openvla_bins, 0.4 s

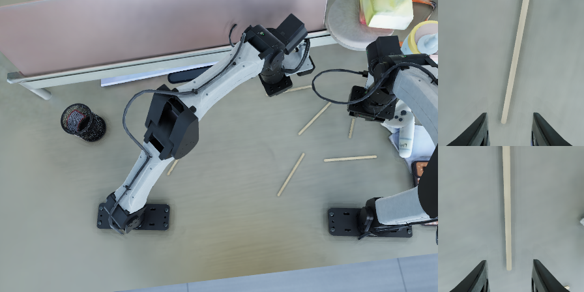R 371 -82 813, 10 25 96, 96 24 -16, 34. L 162 -168 854, 32 16 93, 34 90 -27, 34. Camera 860, -10 -24 -97

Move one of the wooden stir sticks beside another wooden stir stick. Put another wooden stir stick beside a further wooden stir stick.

129 136 148 126 128 128 87 128 134 149 127 127 129 86
